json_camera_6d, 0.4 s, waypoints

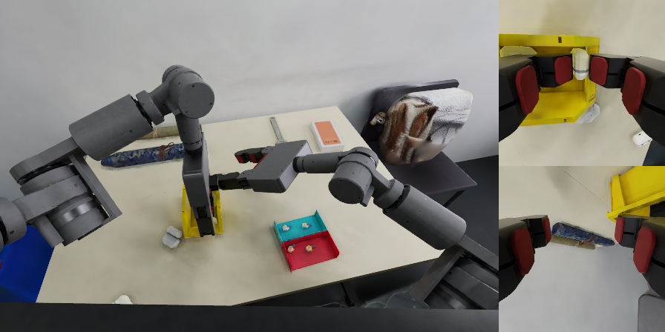R -70 7 823, -68 4 73, -57 60 -56, 106. L -127 179 750, 2 77 64, 9 64 -76, 7. Base. Camera 1455, -1 -67 -74
{"right": {"position": [-0.070, 0.007, 0.823], "rotation": [0.462, 0.799, 0.386, -0.568, 0.601, -0.563], "gripper": 0.106}, "left": {"position": [-0.127, 0.179, 0.750], "rotation": [0.995, -0.076, 0.059, 0.094, 0.637, -0.765], "gripper": 0.007}, "base": [0.000, 0.000, 0.000]}

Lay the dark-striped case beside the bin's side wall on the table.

{"right": {"position": [-0.069, 0.010, 0.824], "rotation": [0.493, 0.780, 0.385, -0.556, 0.623, -0.551], "gripper": 0.106}, "left": {"position": [-0.129, 0.163, 0.729], "rotation": [0.995, -0.078, 0.064, 0.099, 0.637, -0.765], "gripper": 0.000}, "base": [0.000, 0.000, 0.000]}
